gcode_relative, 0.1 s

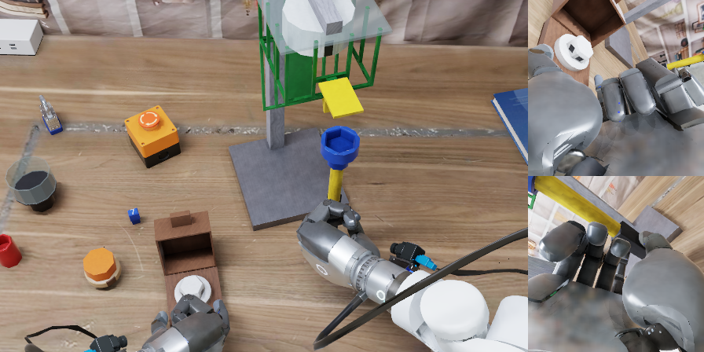R 525 -61 110, 98 -7 -20, -8 -100 -4, 18, tips -45 -146 237, -46 -176 237, -11 -127 172, 11 -127 167, 23 -134 139. L 382 148 59, 92 26 -28, 27 -96 3, 68, tips -82 126 220, -82 209 221, -32 148 127, -13 150 125, 2 166 111. Camera -5 -6 892, 60 6 -80, 7 -100 -2

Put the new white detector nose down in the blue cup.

T1 G91 G1 X0.0 Y0.0 Z0.0 A0.0 B0.0 C0.0 S0.0
T2 G91 G1 X0.2 Y-0.7 Z-0.7 A0.4 B-0.3 C-0.4 S70.3
